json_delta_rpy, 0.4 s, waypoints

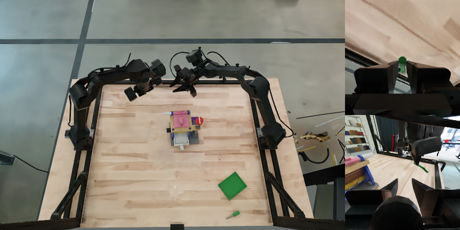R 267 15 119, -45 85 -27, 88 47 1, 30. L 254 165 104, 20 10 -98, -55 83 -3, 12. Camera -302 28 1027, 42 -1 -91, 0 -100 1

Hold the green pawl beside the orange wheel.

{"right": {"position": {"x": -5.1, "y": 0.7, "z": -2.1}, "rotation": {"roll": 0.2, "pitch": 0.7, "yaw": 1.1}, "grip": 0.37}, "left": {"position": {"x": -8.7, "y": -19.8, "z": 32.6}, "rotation": {"roll": -22.0, "pitch": 12.9, "yaw": -7.4}, "grip": 0.00}}
